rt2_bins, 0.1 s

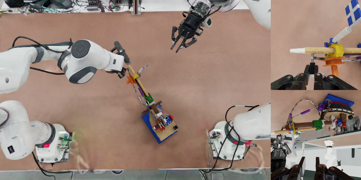R 371 -178 374, -73 56 -40, -60 -80 -2, 22. L 314 88 263, 24 -34 -91, -87 -50 -5, 10. Camera -85 18 1042, 34 0 -94, -1 -100 -1

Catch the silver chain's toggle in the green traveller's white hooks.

0 128 128 128 128 128 128 191 128 128 128 128 128 128 255
